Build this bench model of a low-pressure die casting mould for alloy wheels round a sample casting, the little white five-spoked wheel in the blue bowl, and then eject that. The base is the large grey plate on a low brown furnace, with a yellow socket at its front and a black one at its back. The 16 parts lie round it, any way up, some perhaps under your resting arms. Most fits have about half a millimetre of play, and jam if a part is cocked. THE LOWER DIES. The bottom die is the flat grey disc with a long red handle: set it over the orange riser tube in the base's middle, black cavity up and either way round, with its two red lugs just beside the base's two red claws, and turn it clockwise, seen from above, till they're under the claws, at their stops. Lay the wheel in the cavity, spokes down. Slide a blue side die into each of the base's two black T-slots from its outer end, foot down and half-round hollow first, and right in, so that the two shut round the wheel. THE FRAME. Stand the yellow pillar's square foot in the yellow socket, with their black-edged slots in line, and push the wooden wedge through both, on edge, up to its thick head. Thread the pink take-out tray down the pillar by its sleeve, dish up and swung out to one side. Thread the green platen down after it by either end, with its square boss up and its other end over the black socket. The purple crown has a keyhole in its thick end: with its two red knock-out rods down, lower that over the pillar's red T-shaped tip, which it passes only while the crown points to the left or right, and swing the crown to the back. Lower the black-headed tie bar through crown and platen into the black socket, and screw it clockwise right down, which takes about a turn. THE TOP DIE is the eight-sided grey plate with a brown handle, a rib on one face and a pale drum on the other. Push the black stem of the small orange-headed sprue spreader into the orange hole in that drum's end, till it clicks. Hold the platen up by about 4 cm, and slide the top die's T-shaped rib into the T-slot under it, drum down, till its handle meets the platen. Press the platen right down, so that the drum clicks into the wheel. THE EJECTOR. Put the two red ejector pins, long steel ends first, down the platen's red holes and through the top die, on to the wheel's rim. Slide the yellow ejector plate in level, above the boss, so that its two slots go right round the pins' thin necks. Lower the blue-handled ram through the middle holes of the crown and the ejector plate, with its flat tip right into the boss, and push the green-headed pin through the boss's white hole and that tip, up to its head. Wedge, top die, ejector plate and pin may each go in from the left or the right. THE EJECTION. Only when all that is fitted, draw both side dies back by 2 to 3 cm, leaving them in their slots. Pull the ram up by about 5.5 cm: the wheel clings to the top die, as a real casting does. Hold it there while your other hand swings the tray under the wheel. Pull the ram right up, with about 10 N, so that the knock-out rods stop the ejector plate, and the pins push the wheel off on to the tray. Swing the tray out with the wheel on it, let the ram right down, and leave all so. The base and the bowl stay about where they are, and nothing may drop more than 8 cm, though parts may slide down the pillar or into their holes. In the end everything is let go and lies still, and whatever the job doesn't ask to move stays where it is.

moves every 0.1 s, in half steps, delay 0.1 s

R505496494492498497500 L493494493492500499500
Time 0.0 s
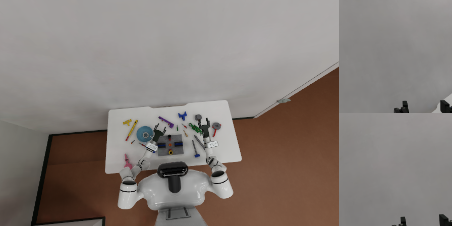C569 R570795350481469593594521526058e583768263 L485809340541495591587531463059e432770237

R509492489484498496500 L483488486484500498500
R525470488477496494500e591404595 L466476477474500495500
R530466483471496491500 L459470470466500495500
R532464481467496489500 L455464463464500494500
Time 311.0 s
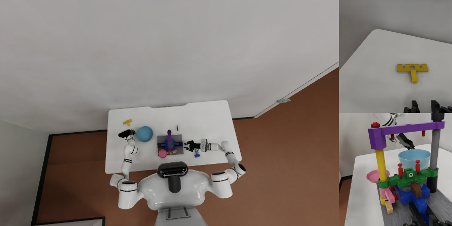C569 R534831301413548509513505599024e610758251 L410840337472576559590500543027e425768236

L468518559
L478510542
L481510534
L481516534e497480546
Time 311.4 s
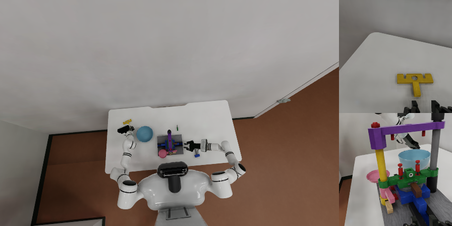C569 R534831301413548509513505599024e610758251 L406844345472576559590500544027e425765245

L481512530e498482542
L486510525
L488512521
L492512517
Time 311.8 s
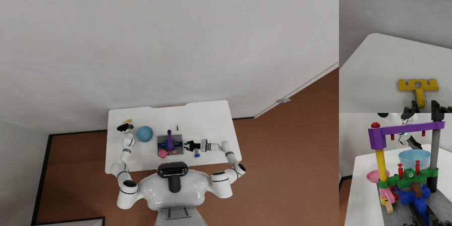C569 R534831301413548509513505599024e610758251 L403847350471576559590500544027e426763252

L497506512
L497504510
L497506512
L497510512
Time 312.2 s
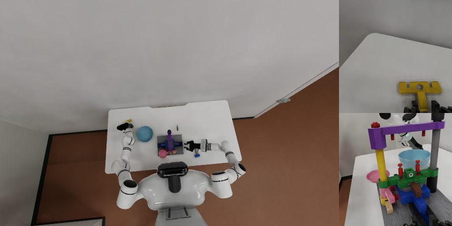C569 R534831301413548509513505599024e610758251 L402849352471576559590500544027e427762255

L497508512
L497504508
L499502506
L502500504500500500489
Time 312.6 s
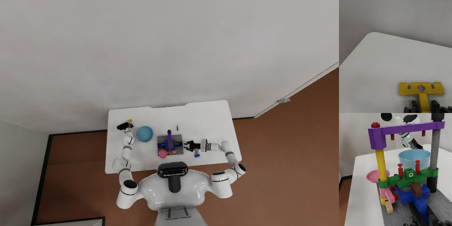C569 R534831301413548509513505599024e610758251 L402850353471576559590500544027e428761257

L502498504500500500489
L500498504500500500492
hold
hold
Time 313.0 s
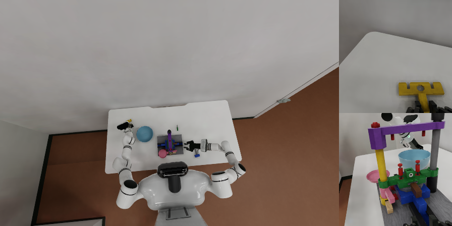C569 R534831301413548509513505599024e610758251 L402850353471576559590500544017e429761258

hold
hold
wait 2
L500500500500500500483
L500500500500500500483
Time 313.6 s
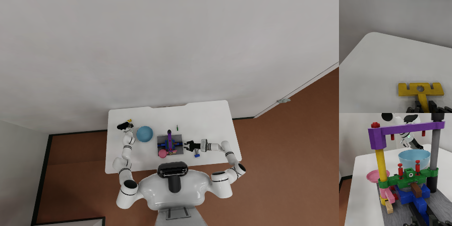C569 R534831301413548509513505599024e610758251 L402850353471576559590500544013e428761258

L500500500500500500487
L500500500500500500487
L500500500500500500487
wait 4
L500480500
L500460500
L505448494498504500490
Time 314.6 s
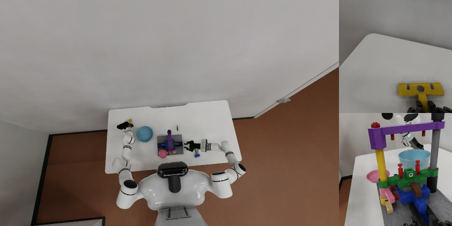C569 R534831301413548509513505599024e610758251 L402846354472576559590500544013e426760256

L511444489496508500490
L526452480492518499490
L537462473488526501490
L544464466488530501490
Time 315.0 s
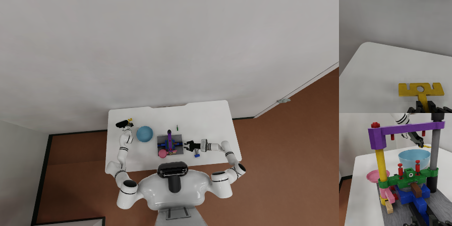C569 R534831301413548509513505599024e610758251 L408836350479579557595502532013e418758251

L550460465488534501490
L550464461486536501490
L550464463488536499490
L526478476494520499490
